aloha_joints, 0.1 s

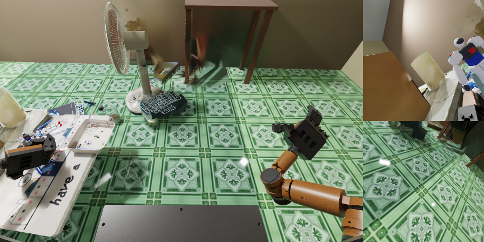R joints 114 -94 57 34 -82 -106 -26, 664 -518 148, 72 15 -68, -16 99 5, 150, tips -94 -46 167, -184 -207 115, -161 -231 111, -37 -90 43, -19 -109 35. L joints -122 -36 -100 -64 -109 -102 97, 606 738 79, 77 64 -6, 64 -76 8, 76, tips -93 69 153, -122 149 154, -97 167 151, -37 91 41, -19 109 34. Torso joints 78. Base. Camera 97 -1 786, 69 0 -73, 0 -100 0
[-2.124, -0.626, -1.752, -1.124, -1.901, -1.784, 1.697, 0.51, -0.093, 0.069, 0.153, -0.122, 0.149, 0.154, -0.097, 0.167, 0.151, -0.037, 0.091, 0.041, -0.019, 0.109, 0.034, 1.987, -1.649, 0.989, 0.585, -1.422, -1.844, -0.461, 1.00, -0.094, -0.046, 0.167, -0.184, -0.207, 0.115, -0.161, -0.231, 0.111, -0.037, -0.090, 0.043, -0.019, -0.109, 0.035, 0.078, 0.000, 0.000, 0.000]

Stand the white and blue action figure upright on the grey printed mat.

[-2.153, -0.609, -1.721, -1.161, -1.856, -1.798, 1.664, 0.49, -0.093, 0.069, 0.153, -0.121, 0.148, 0.155, -0.097, 0.167, 0.151, -0.037, 0.091, 0.041, -0.018, 0.109, 0.035, 1.987, -1.649, 0.989, 0.585, -1.422, -1.844, -0.461, 1.00, -0.094, -0.046, 0.167, -0.184, -0.207, 0.115, -0.161, -0.231, 0.111, -0.037, -0.090, 0.043, -0.019, -0.109, 0.035, 0.078, 0.000, 0.000, 0.000]
